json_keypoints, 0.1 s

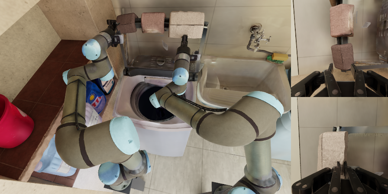R 745 12 456, 100 0 0, 0 0 -100, 10. L 686 384 542, 95 0 -31, -31 0 -95, 50. Camera -52 -3 1047, 51 22 -83, 21 -97 -13
{"right": {"points": [625.4, 12.1, 456.0, 745.4, 12.3, 470.9, 745.4, 12.3, 441.1]}, "left": {"points": [571.9, 384.2, 579.9, 675.0, 384.4, 509.1, 696.9, 384.4, 575.7]}}

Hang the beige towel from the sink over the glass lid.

{"right": {"points": [631.4, 12.4, 437.9, 751.2, 12.6, 449.8, 751.5, 12.5, 429.5]}, "left": {"points": [571.9, 384.0, 579.8, 674.9, 384.3, 508.8, 696.9, 384.2, 575.9]}}
